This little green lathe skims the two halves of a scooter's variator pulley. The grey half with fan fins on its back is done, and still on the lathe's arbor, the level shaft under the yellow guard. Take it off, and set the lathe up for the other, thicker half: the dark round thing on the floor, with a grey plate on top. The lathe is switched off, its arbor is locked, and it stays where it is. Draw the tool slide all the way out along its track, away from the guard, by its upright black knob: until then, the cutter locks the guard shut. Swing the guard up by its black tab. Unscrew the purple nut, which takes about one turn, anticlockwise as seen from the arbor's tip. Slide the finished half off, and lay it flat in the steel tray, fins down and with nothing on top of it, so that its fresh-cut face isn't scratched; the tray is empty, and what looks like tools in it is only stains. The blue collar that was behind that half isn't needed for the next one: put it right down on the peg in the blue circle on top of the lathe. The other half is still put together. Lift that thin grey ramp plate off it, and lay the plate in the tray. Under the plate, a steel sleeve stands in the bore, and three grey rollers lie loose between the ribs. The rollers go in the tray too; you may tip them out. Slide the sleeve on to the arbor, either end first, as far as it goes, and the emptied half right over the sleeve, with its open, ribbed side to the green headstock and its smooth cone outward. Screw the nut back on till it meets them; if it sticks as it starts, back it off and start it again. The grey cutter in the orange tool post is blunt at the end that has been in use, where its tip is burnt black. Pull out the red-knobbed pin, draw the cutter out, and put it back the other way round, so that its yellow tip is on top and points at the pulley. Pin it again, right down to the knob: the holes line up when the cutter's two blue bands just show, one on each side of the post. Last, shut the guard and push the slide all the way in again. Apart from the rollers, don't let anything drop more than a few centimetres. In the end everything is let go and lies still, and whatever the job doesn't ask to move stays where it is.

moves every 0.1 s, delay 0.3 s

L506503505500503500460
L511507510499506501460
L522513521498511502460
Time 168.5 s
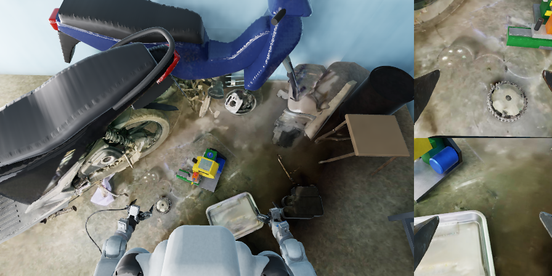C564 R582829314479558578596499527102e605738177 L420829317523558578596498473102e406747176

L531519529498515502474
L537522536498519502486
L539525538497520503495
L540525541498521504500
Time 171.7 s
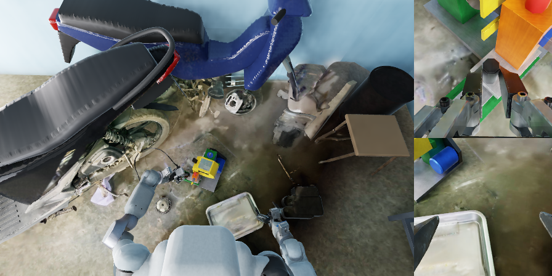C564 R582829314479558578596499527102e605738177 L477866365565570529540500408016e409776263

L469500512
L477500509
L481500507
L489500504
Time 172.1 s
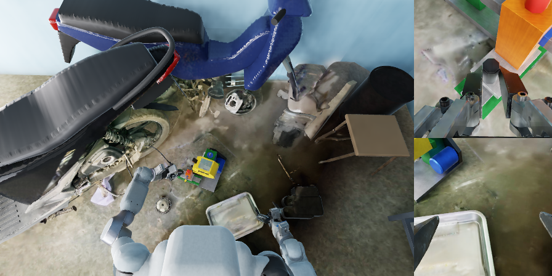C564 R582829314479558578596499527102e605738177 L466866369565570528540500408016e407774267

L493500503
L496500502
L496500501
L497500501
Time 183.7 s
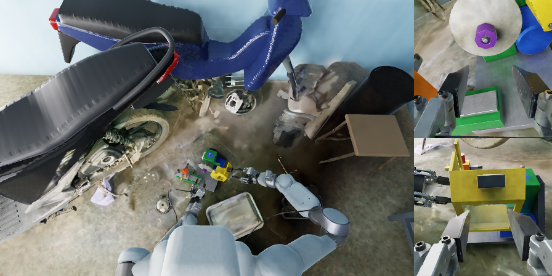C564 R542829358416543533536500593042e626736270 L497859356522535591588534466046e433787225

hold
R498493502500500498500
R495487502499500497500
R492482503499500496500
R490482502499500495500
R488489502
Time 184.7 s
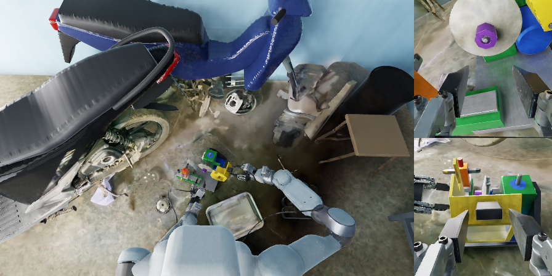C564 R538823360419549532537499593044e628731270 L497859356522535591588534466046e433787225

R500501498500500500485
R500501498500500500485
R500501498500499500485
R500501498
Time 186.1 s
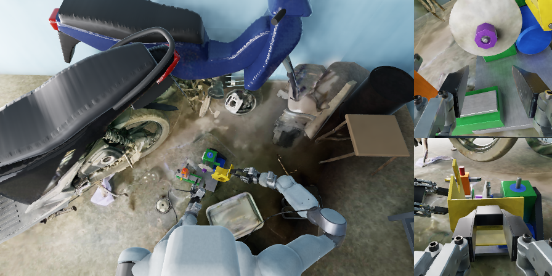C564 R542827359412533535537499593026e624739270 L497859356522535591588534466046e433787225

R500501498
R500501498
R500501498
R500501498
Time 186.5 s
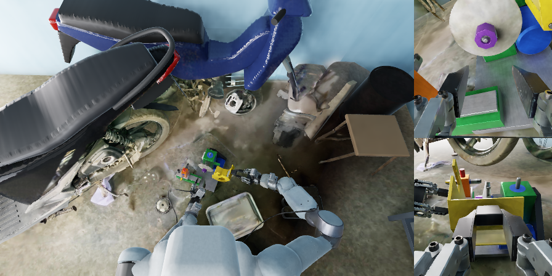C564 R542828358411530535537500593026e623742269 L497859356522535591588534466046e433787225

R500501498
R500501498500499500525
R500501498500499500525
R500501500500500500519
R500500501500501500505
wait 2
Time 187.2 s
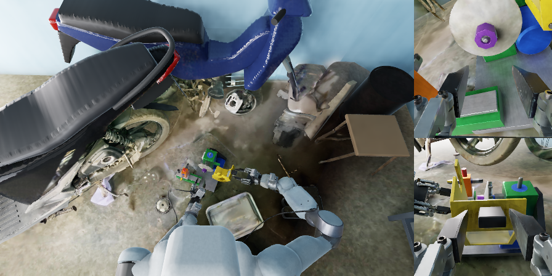C564 R543828357411530534536500593047e623742269 L497859356522535591588534466046e433787225

hold
L500499503501500504500
L500499505503500508500
R506493498 L501497509506500514500
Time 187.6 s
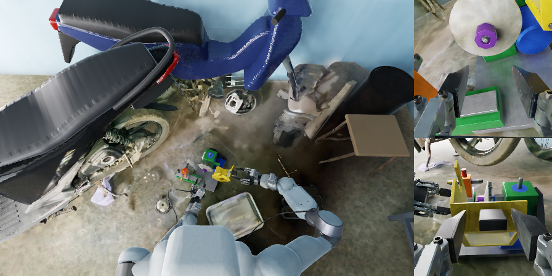C564 R542828358411530535536500593049e623742269 L497859356522535591588534466046e433787225

R511485496 L501498511507500520500e500503524
R506473501497499494500 L503499510507500521500e500503527
R496464507494497489500e517472491 L504499508508501522500
R474459518490495481491e508474507 L502502505508501522500
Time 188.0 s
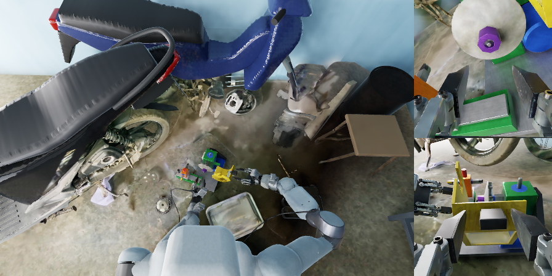C564 R544827357411531535537500593049e624740268 L497858359516532593581550469046e435788228

R458464524486494474491 L503502504508501522500
R444472530485492472494 L500502504508500522500
R440487531484492472500 L501502503507500521500e510501524
R444500528484493472500 L501503502505500516500e506500522
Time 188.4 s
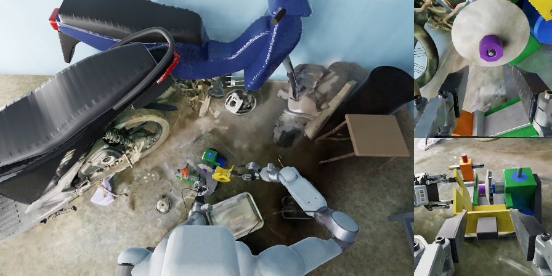C564 R543819360422557525534507594045e627731270 L498857362507524597560576477046e437789237

R453505530485494472500 L502501503505501512500
R467515526489496479500 L501501502503500506500
R481525521494498486500
R502532512497501492500 Le494499507
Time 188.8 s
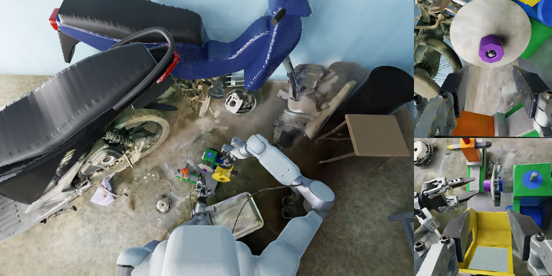C564 R520816370451587499529518594041e609727298 L498857363502515599538591485046e441789244

R503527506499501497500 Le493499507
R504516502e493501503 L500497501
R501506500e496496502
R501499502
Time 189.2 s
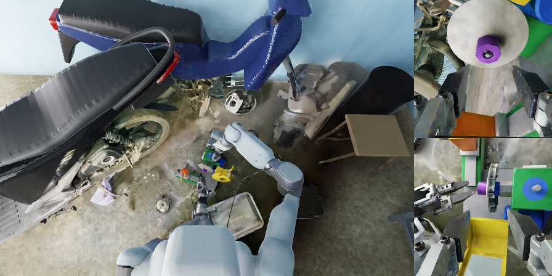C564 R512825376466593489529521593041e586724314 L499858364501514599536592486046e443789246

R499498503
R499499501
hold
hold
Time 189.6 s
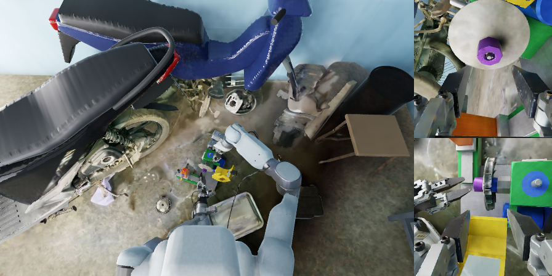C564 R513828376467594489529521593041e585724315 L499858364501514599535593486046e442789247

R499499501
R499499501
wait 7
L503501507
L506501515
L508499520
L508499519
L503501511500500500471e502498513
L501501505499500500471e498499508
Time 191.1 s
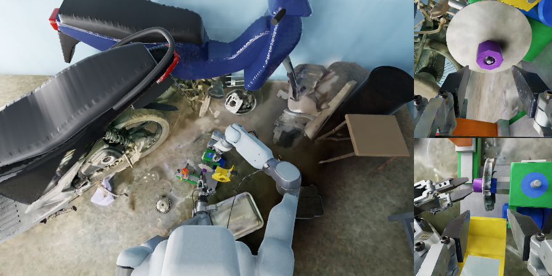C564 R512827377467594489529521593041e585724315 L500858367501514599535593487046e444789249

L501499502500501501481
L501500501500501500488
L501500501500501500488
L501500501500500500488
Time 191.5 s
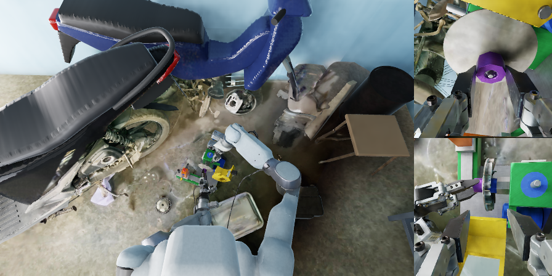C564 R512827377467594489529521593041e585724315 L501858370501514599535593487030e445788253

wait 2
L501500501498500495490
L501500501496500489490
L501500501492501480490
L501500501490500473490
L501499501489500471490
L501500500489500471490e472496496
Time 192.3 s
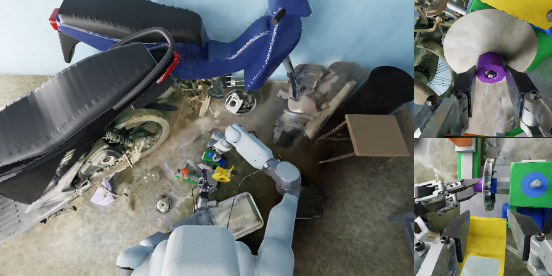C564 R512827377467594489529521593041e585724315 L501858370503518598545588483030e442788252

L501499500489501470490e472495498
L501499501489502471490
L501499501488501471490
L500500500489500471490
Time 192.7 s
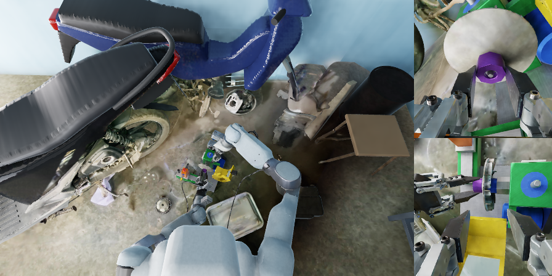C564 R512827377467594489529521593041e585724315 L501858370513530594577557471030e433787248

L500500501489500471490
L500500501489500471490
L500500501489500471490
L500500501489500472490e492498502
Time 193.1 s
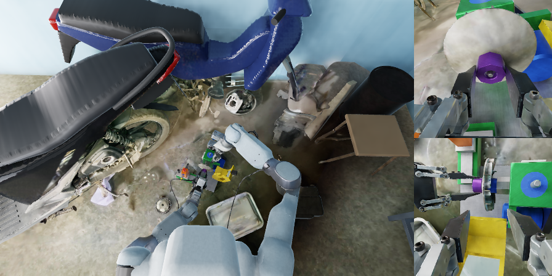C564 R512827377467594489529521593041e585724315 L501858370529537588592513464030e425786245

L500500501489500472490e494498504
L500500501490501472490
L500500501490500472490
L500501501490500473490
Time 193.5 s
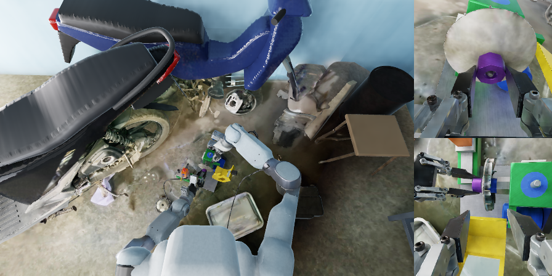C564 R512827377467594489529521593041e585724315 L502858370545535582588466466030e422785244

L500501501493500480490
L500501501495500486490
L500500501497500493527
L500501501499500499527
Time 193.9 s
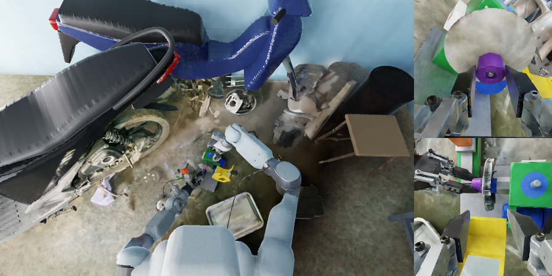C564 R512827377467594489529521593041e585724315 L502858369558527577567430474030e423786245

L500500501500500500520
L500499501500500500505
L500499501
L500498502
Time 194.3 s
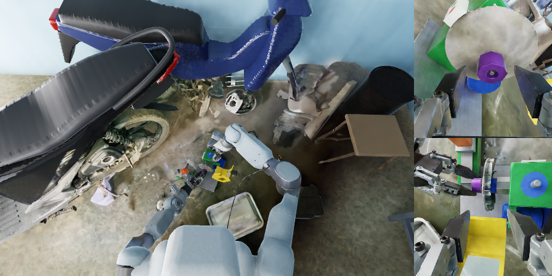C564 R512827377467594489529521593041e585724315 L502858369560524576560423477053e425786246

L500498502
L500498502503500504500
L500499502504500509500
L500498501507500518500
L501497499510500525500e485496500
L504495498512501529500e486496502
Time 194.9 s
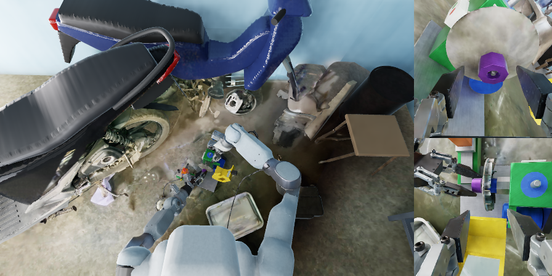C564 R512827377467594489529521593041e585724315 L501858370559526576564427476055e424786246

L506494499514502533500
L506492501515501534500
L505494501514501534500
L506496500513501534500
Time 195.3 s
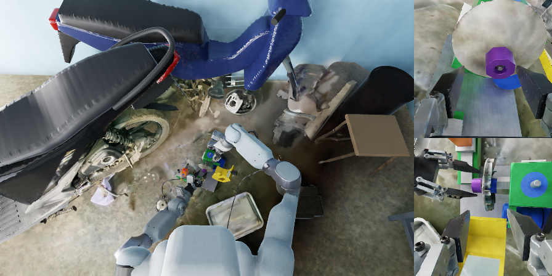C564 R512827377467594489529521593041e585724315 L500860369546536581587463467055e420785246

L506495500514501534500
L506497500514501535500
L503501499513501536500
L503501500513501535500
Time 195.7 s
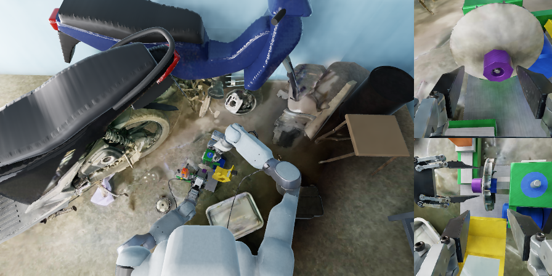C564 R512827377467594489529521593041e585724315 L500858370526537589592519465055e422785249

L502502500513500535500
L501503500511500532500
L500503500510501529500e524500517
L498503501507500521500e517499515
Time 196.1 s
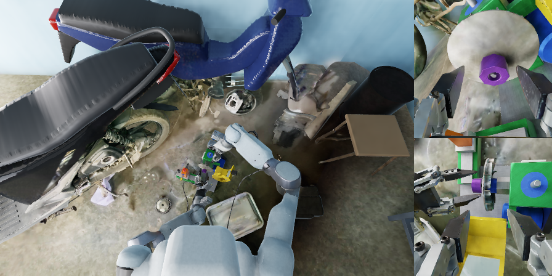C564 R512827377467594489529521593041e585724315 L501857370509526596567569474055e431786254

L500502502505501514500
L501500502503501506461
L499501501501500502461
L500500501500500500473
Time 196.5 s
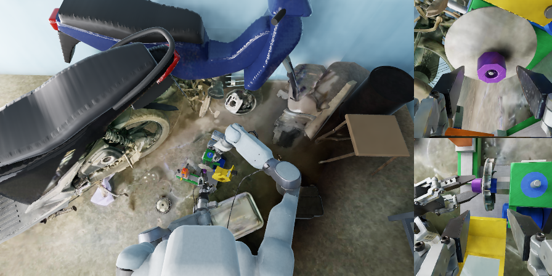C564 R512827377467594489529521593041e585724315 L501858370502516599538591485055e440787259

L502499501500500500489
L502499501500500500489
L502499501500500500489
L502499501498500494490
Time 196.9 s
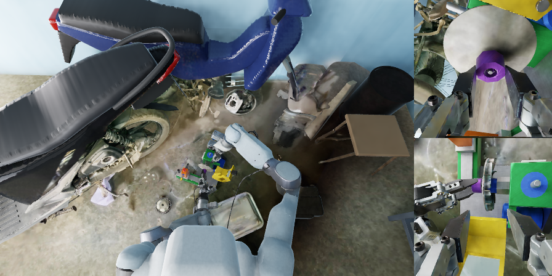C564 R512827377467594489529521593041e585724315 L500858370501514599535593486029e442787260

L502499501496500489490
L502499500493501480490
L502499500490501473490
L502499500489500471490
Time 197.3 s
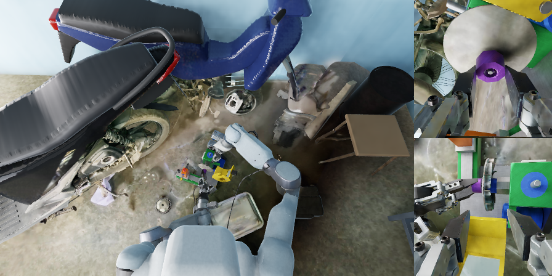C564 R512827377467594489529521593041e585724315 L500858370502516599539591485029e440787259

L502498500489500470490
L502498500489500470490
L502498500489500470490e477495495
L502498500489500470490e479495496
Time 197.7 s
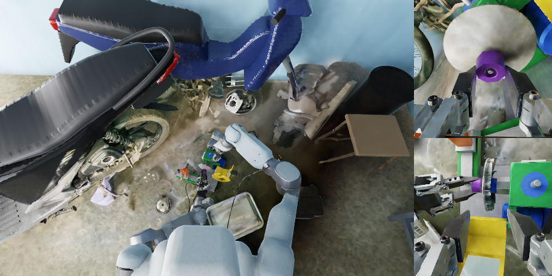C564 R512827377467594489529521593041e585724315 L501858370510528595569567473029e430786256

L501498501490501471490
L501498501490501471490
L501498501489500472490
L500498501489500472490
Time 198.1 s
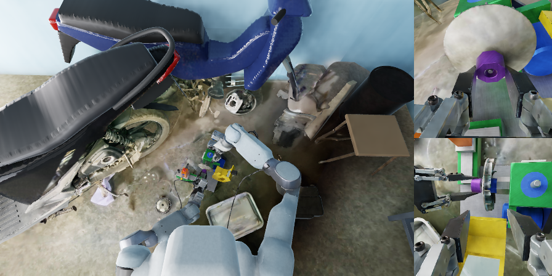C564 R512827377467594489529521593041e585724315 L501858369525536590590525465029e421784253

L500498501490500471490
L500499501490500471490
L499499501490500471490
L499499501490500472490
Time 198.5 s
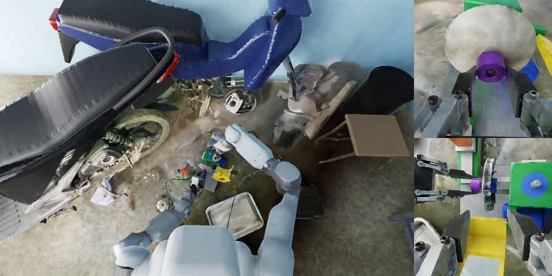C564 R512827377467594489529521593041e585724315 L501858369541537583591478465029e417783250

L499499501490500473490
L499499501493500480490
L499500502495499486490
L499500503497499493490
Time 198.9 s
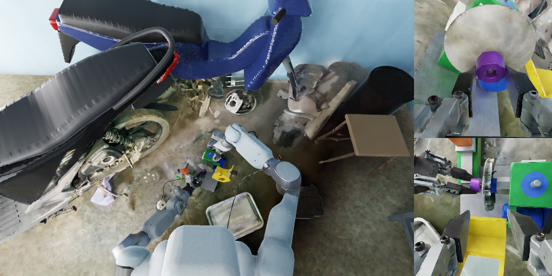C564 R512827377467594489529521593041e585724315 L502858368556529577572436472029e417783249

L499500502
L500499502
hold
hold
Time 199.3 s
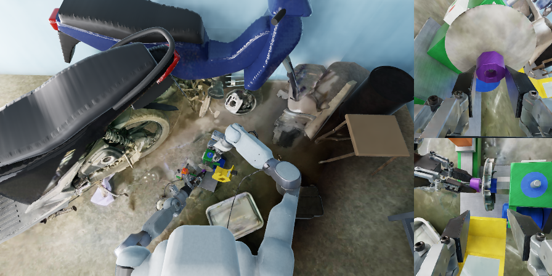C564 R512827377467594489529521593041e585724315 L502858368560524576560423477029e420784249

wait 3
L499499501501500500528
L499499501501500500528
L500499501500500500520
L500499500500500500505
hold
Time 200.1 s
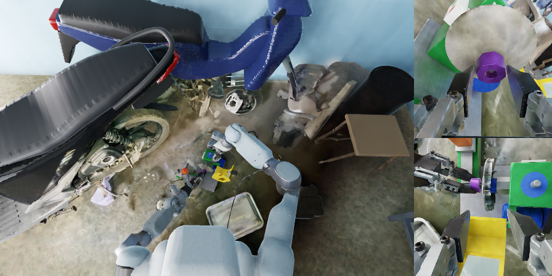C564 R512827377467594489529521593041e585724315 L501858369560524576560423477043e420784249

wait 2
L500499500502500504500
L500500500504500509500
L501500499507501518500
L502500497509501525500
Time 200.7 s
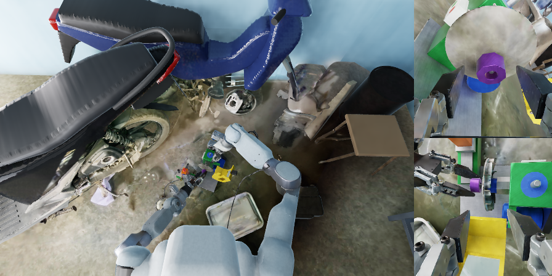C564 R512827377467594489529521593041e585724315 L501858369560525576561424477055e420784249

L503497497512501530500
L505496496514501533500
L506495497514501534500
L506495499513501534500
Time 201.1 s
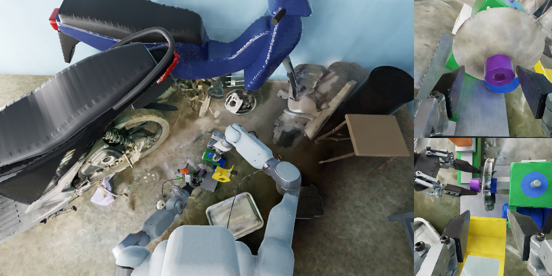C564 R512827377467594489529521593041e585724315 L500859370550533580581450469055e417783249

L507497499513501534500
L507498498513501534500
L505501497513501535500
L502502498513501536500
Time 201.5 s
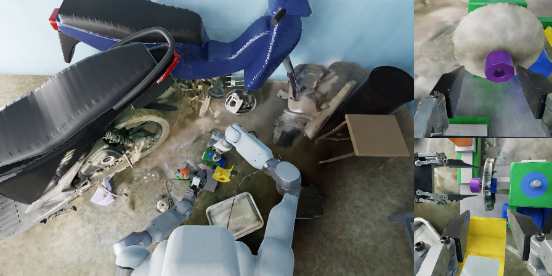C564 R512827377467594489529521593041e585724315 L499858370531538587593505465055e418783252

L502503499513501536500
L502503499513501536500
L501504498511500532500
L499505499510500528500
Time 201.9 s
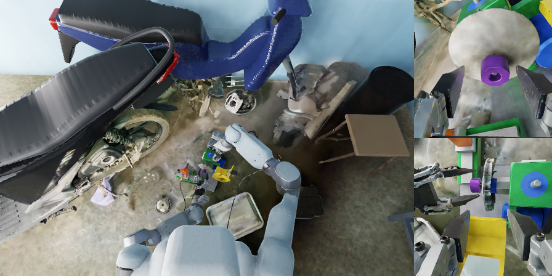C564 R512827377467594489529521593041e585724315 L500857370513530595576559471055e426785256

L499504500507500521500
L498505499504500514500
L499502500502500507462
L500502500500500502462
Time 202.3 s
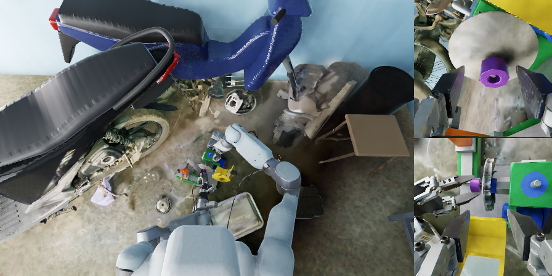C564 R512827377467594489529521593041e585724315 L501857369503517599543589484055e438786260

L500500500500501501473
L501500500500501500489
L500500500500500500489
L501500500500500500489
